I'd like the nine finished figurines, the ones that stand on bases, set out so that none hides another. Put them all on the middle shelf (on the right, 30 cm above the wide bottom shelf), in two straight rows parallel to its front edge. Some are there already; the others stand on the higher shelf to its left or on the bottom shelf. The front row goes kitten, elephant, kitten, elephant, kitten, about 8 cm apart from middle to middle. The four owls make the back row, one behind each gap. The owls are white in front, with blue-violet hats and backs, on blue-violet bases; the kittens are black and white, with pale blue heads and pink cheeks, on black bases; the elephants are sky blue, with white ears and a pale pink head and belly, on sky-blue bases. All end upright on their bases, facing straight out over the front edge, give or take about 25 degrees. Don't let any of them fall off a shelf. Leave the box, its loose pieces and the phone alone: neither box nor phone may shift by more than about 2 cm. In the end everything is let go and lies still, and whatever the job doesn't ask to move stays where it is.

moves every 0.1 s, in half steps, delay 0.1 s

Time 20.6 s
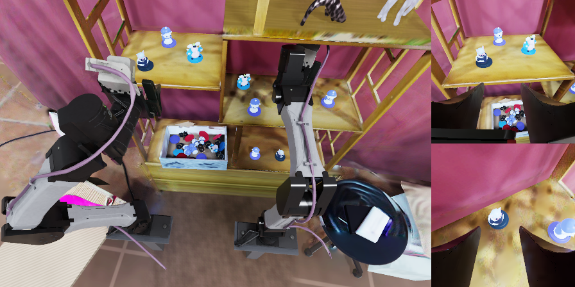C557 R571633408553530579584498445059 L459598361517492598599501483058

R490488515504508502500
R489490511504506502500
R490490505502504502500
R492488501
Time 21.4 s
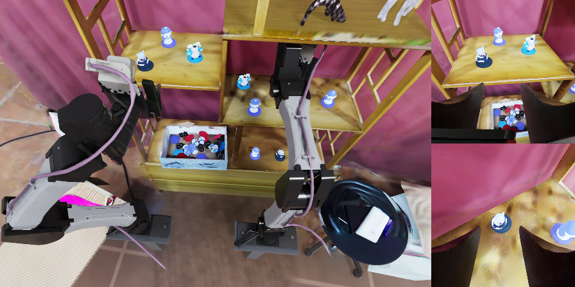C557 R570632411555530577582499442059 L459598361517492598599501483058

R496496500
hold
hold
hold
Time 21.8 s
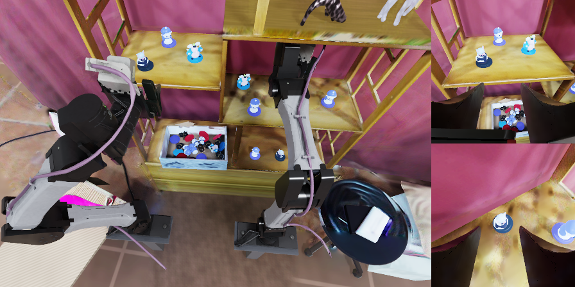C557 R570632411556530577581499442059 L459598361517492598599501483058

R510516515
R517530526
R523542532
R520546520
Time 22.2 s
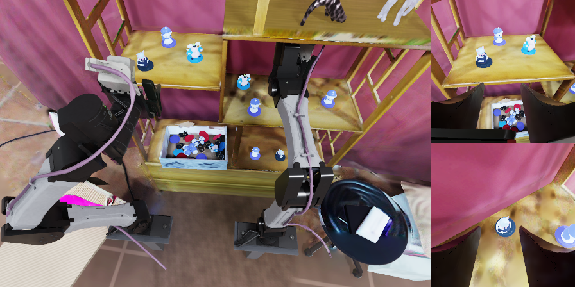C557 R570631413556527578581502441059 L459598361517492598599501483058

R520552516492498499500
R518550516492498499500
R520550516492496499500
R520552514490496499500
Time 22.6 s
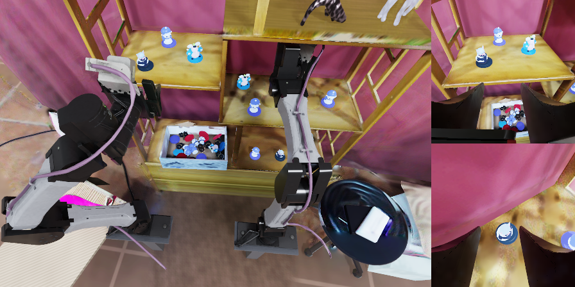C557 R572634416556526578581503441059 L459598361517492598599501483058

R517550512490496499500
R515546510490496499500
R515546510492496499500
R515546510492496499500
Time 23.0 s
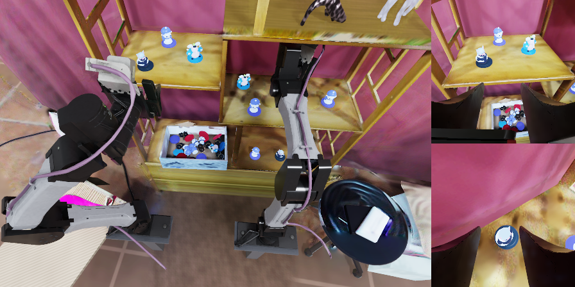C557 R574636418556527578581503441059 L459598361517492598599501483058

R513544507490498499500
R511540505490498499500
R510536501490498499500
R510532499492498499500
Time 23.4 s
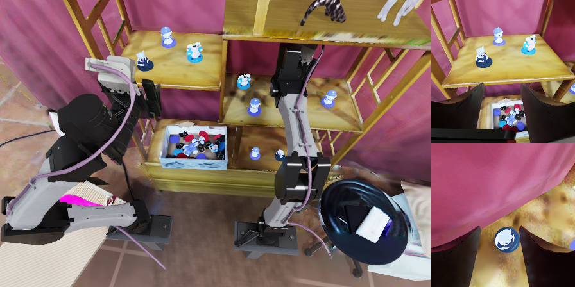C557 R574638420556527578581503441059 L459598361517492598599501483058

R510530499492498499500
R510530499492498499500
R508524499494498499500
R504516500
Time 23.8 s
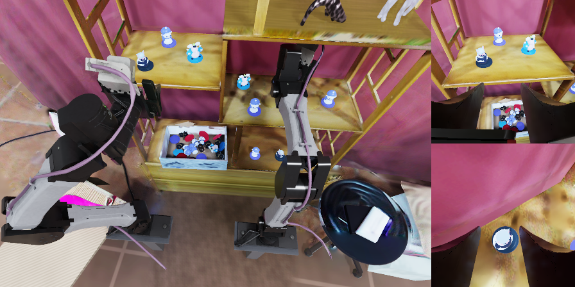C557 R575641419556529578581501441059 L459598361517492598599501483058

R502508500
R500500500
hold
hold
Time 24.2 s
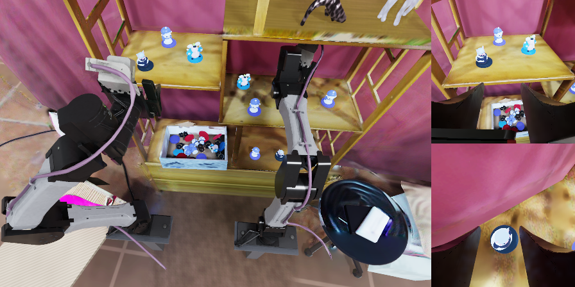C557 R575642419555530578581500442059 L459598361517492598599501483058

hold
R500498500500500500460
R500498500500500500460
R500498500500500500472
R500498500500500500486
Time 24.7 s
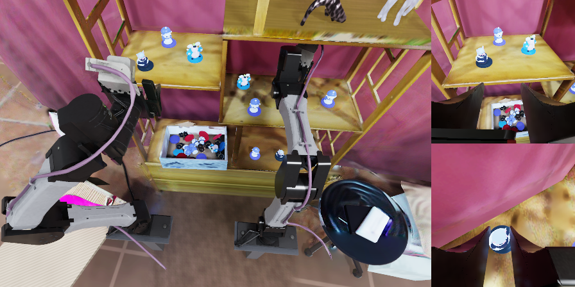C557 R576642419555530578581500442029 L459598361517492598599501483058

R500498500500500500486
R500498500500500500486
R500490500
R500482500
R500472500
R500464502
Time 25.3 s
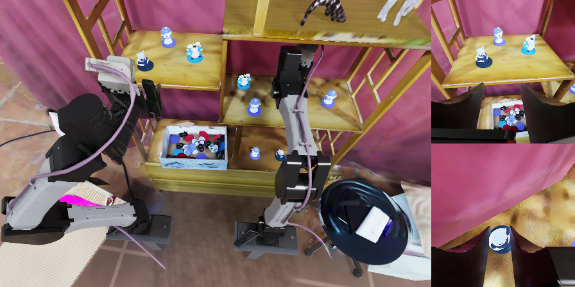C557 R575642419555531577581499442029 L459598361517492598599501483058

R500466504
R500470504506500499490
R500478502
R500478502
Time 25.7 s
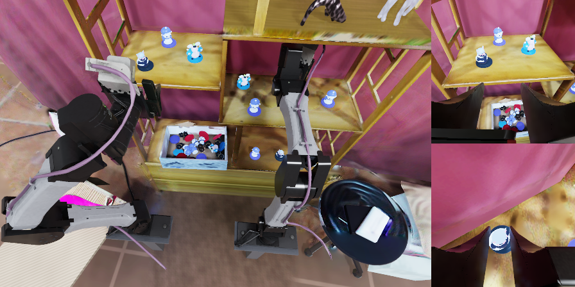C557 R576641419555531577581499442029 L459598361517492598599501483058

R500480502
R500478502
R500482502
R500488502
hold
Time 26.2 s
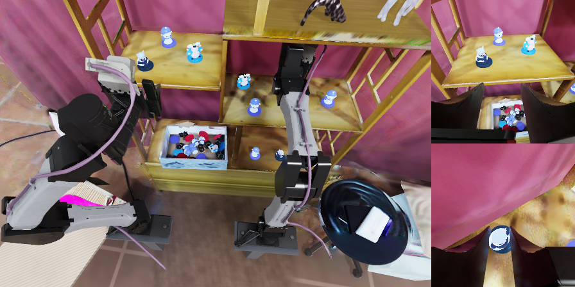C557 R576638419555530578582500442029 L459598361517492598599501483058

hold
hold
hold
hold
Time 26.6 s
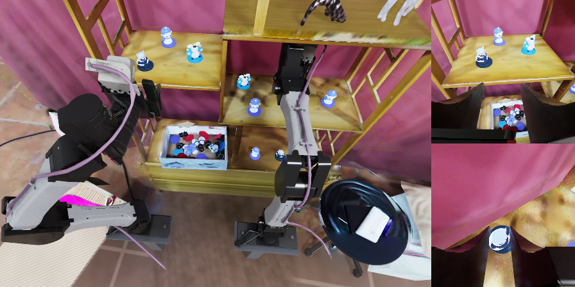C557 R576638420555530578582500442029 L459598361517492598599501483058

hold
R503494486
R503490472500502500490
R506484445500504500490
R508478423502506500490
R512472400504510502490
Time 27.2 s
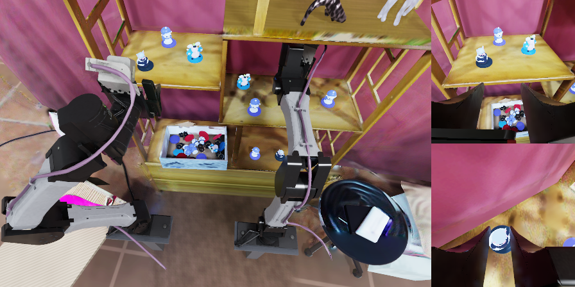C557 R576639417556532577581498442029 L459598361517492598599501483058

R517474392506512501490
R518486406504512500490
R523500409502512502490
R527510409498512502490
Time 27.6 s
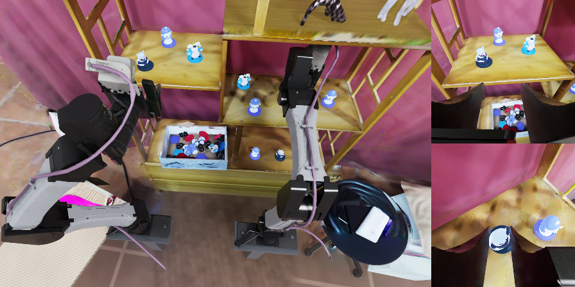C557 R578633403558529576579500439029 L459598361517492598599501483058

R529512409498514502490
R535508414500514502490
R543508415500514502490
R542514425500512502490
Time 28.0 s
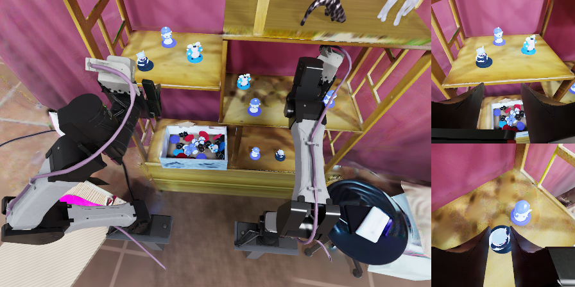C557 R584632390563530571575499434029 L459598361517492598599501483058

R550520438500508502490
R557526450498506502490
R550526463498504502490
R546528477498502500490
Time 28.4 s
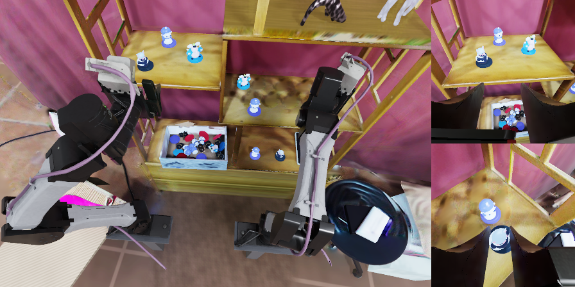C557 R595633380569530565568500427029 L459598361517492598599501483058

R541526486
R541526488500500500490
R521524494
R514530499
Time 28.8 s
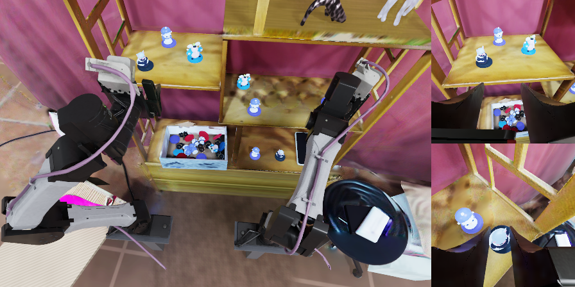C557 R604634377572529563566501425029 L459598361517492598599501483058

R514534503496498502490
R518538500
R516538502
R510538501
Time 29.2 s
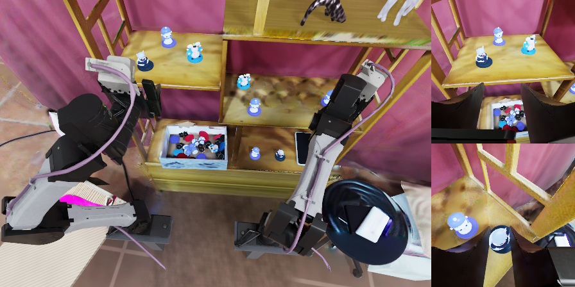C557 R607635377572528563566501424029 L459598361517492598599501483058

R504538504496498502490
R502540502
R504544502
R504544500
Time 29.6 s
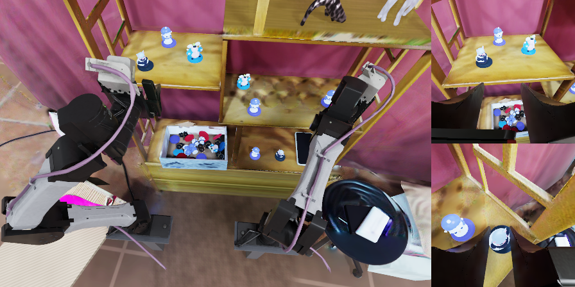C557 R608637377572528563566501425029 L459598361517492598599501483058

R502536498
R498532498
R498526498
R498524498
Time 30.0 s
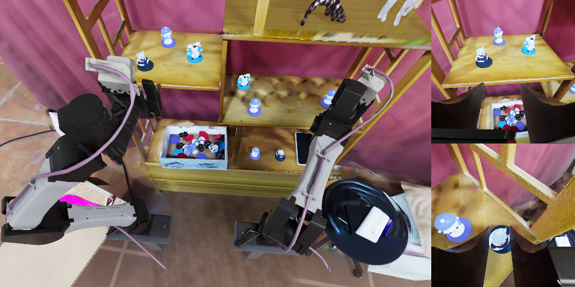C557 R609639377572529563566501425029 L459598361517492598599501483058

R498524498
R498524496
R496518496
R498506496
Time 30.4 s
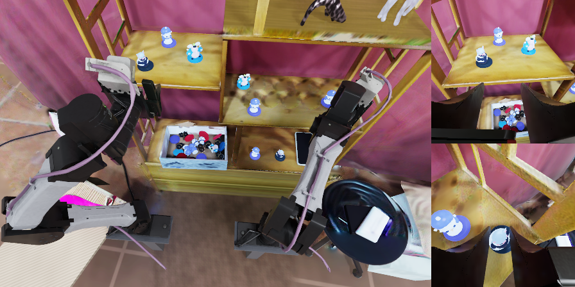C557 R609642378572530563566500425029 L459598361517492598599501483058

R498498496
R498498496
R498498496
hold
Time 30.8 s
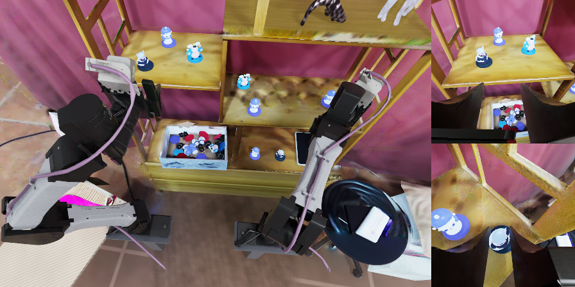C557 R609642377571530563566501425029 L459598361517492598599501483058

hold
hold
hold
R500498500500502500531
R500498500500502500531
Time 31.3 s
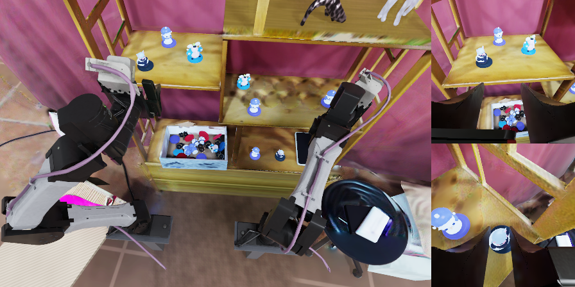C557 R609642377571530563566501425032 L459598361517492598599501483058

R500498500500502500523
hold
hold
hold
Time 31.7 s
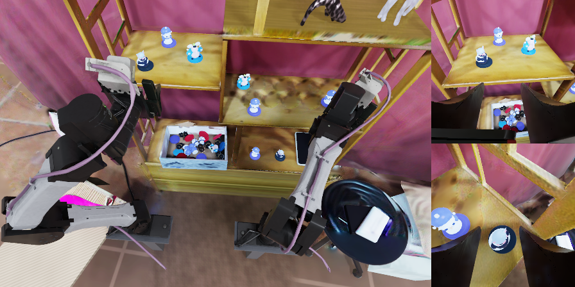C557 R609642377571530563566501425059 L459598361517492598599501483058

hold
R489488489
R478480480
R463464470
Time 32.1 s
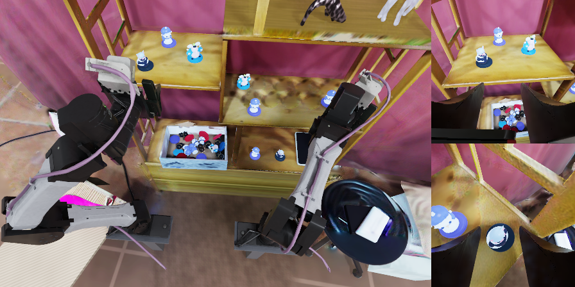C557 R609643376572532561565499424059 L459598361517492598599501483058

R452450465508496495500
R445452455510492495500
R442458448510490497500
R449472455506488499500
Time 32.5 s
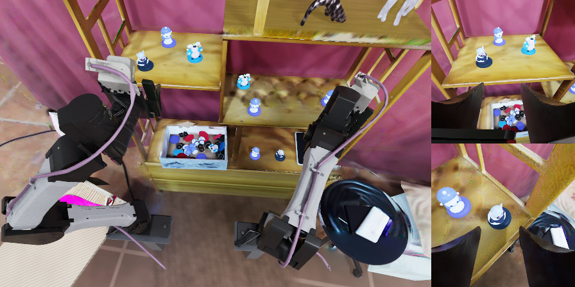C557 R601639368571531563567499425059 L459598361517492598599501483058

R447498459504484500500
R442522464500478502500
R436538460498472502500
R434548469498468502500
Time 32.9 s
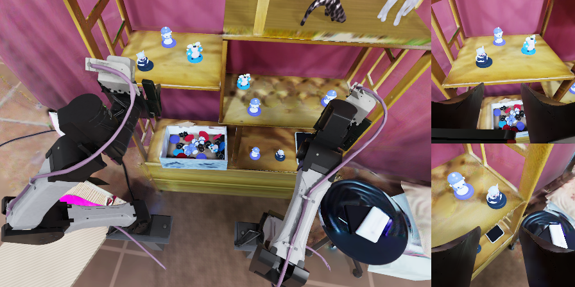C557 R593636358568528567570501429059 L459598361517492598599501483058

R435558477498466500500
R440566486496468502500
R443572496496470502500
R444582506494470503500
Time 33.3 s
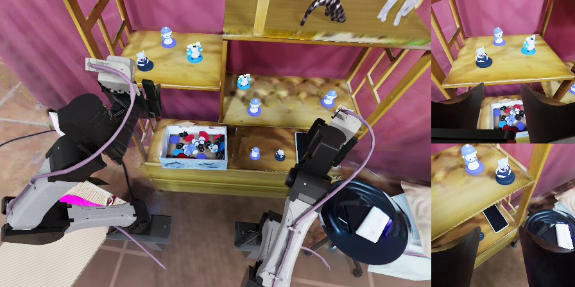C557 R584643350560525576578502438059 L459598361517492598599501483058

R443586512496468500500
R459556512498476500500
R461554516500478500500
R460564520500476500500
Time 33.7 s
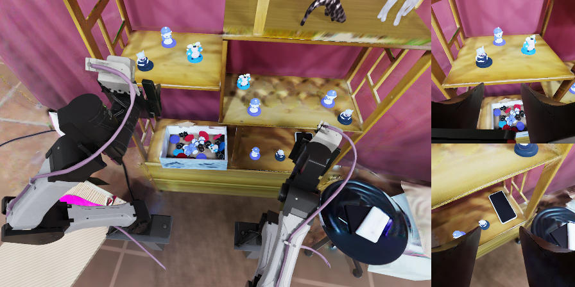C557 R577654350550527582585501447059 L459598361517492598599501483058

R454582519498474500500
R465560516498480500500
R466556518498480500500
R462562522500478500500
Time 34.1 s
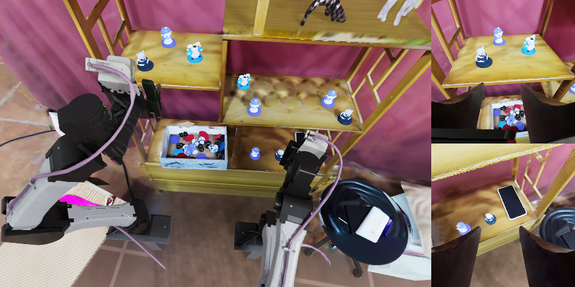C557 R571665352542526587590501456059 L459598361517492598599501483058

R454582525498476500500
R466562520498482500500
R468558519498484500500
R468560521500484500500
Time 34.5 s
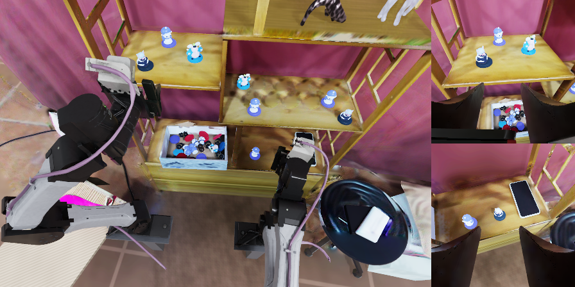C557 R565675355533526591594501466059 L459598361517492598599501483058

R460580524496480500500
R474562517496486500500
R470558521494486501500
R465558530496482500500
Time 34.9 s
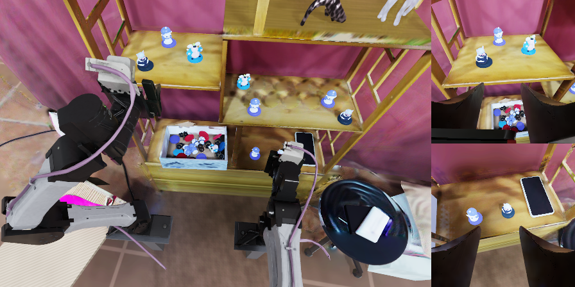C557 R561684358525526593597501474059 L459598361517492598599501483058

R455578535492478501500
R468574521486484501500
R464570524484482502500
R460558536488480501500
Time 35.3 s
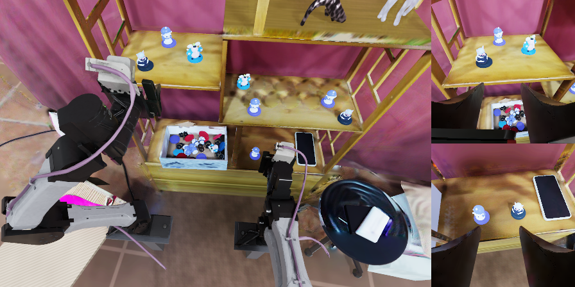C557 R556692363518527595598501481059 L459598361517492598599501483058

R457560533484480502500
R459566526480480502500
R463550528484482502500
R465542528486482501500
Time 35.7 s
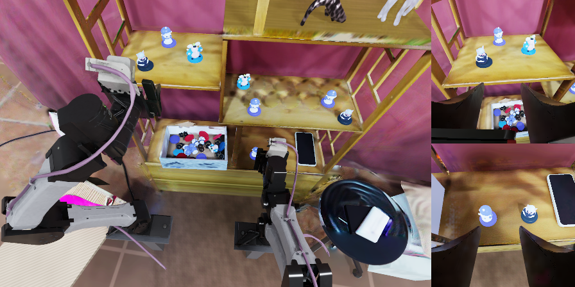C557 R552698370512531594599500488059 L459598361517492598599501483058

R472532517488484501500
R474516517492486501500
R472502523496486502500
R472498525496486502500
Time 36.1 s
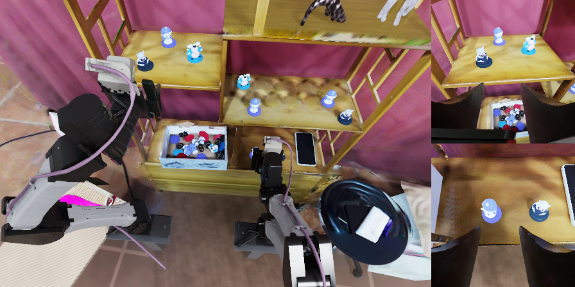C557 R549706372508540591600500492059 L459598361517492598599501483058

R475490529500488502500
R475482531502488502500
R475486531502488502500
R475486529502488502500
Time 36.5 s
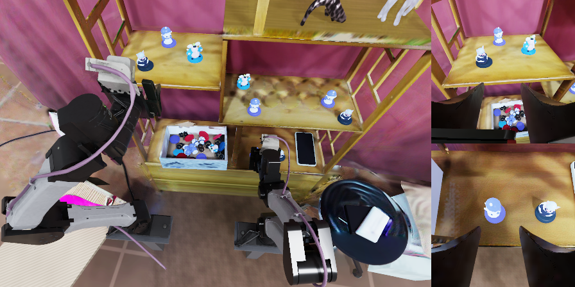C557 R548708374505543590600500494059 L459598361517492598599501483058

R478486524502488502500
R480484520504490502500
R482482518504492502500
R484482518504492502500
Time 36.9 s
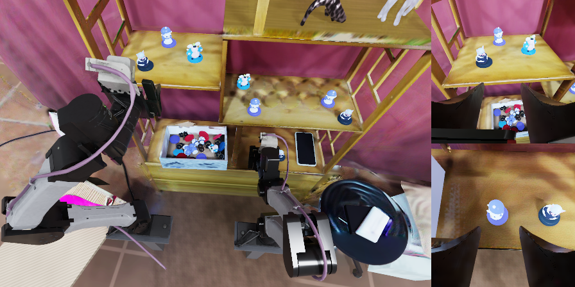C557 R547709375503544590600500496059 L459598361517492598599501483058

R486482518504492502500
R486484516504492502500
R489486511504494502500
R493492507
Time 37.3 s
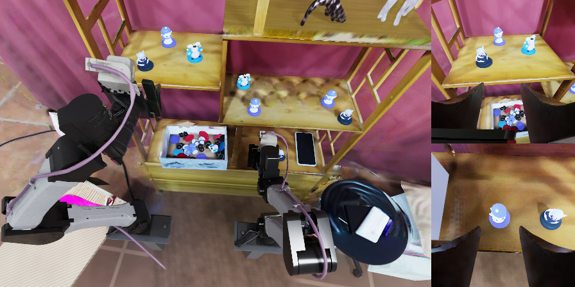C557 R546707376502543590600501498059 L459598361517492598599501483058

R494496505
R496498502
hold
hold
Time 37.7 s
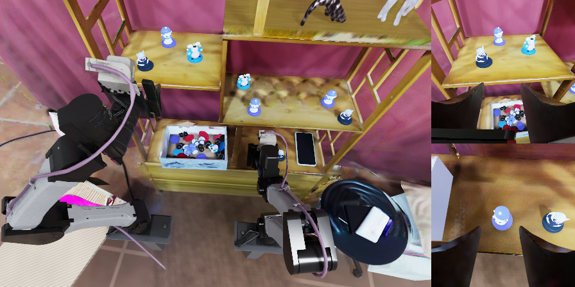C557 R545707377500543590600501500059 L459598361517492598599501483058

hold
R502514518
R501528532500498500500
R503544532496496498500
R504544522494496499500
